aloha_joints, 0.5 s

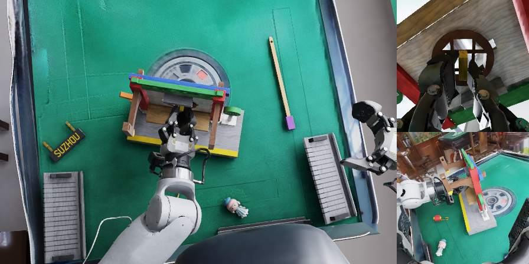R joints -25 15 -1 -116 -24 -48 -34, 323 -263 337, 47 88 1, 85 -45 -27, 120. L joints 80 -71 -39 -105 -68 -31 34, 444 49 159, 96 -16 -23, 25 83 49, 10. Camera 216 33 1147, 17 -2 -98, -13 -99 0
[1.396, -1.242, -0.679, -1.832, -1.188, -0.537, 0.595, 0.08, -0.445, 0.265, -0.011, -2.020, -0.414, -0.845, -0.587, 1.00]

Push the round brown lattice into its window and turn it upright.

[1.481, -1.253, -0.801, -1.881, -1.573, -0.521, 0.364, 0.00, -0.445, 0.265, -0.011, -2.020, -0.414, -0.845, -0.587, 1.00]
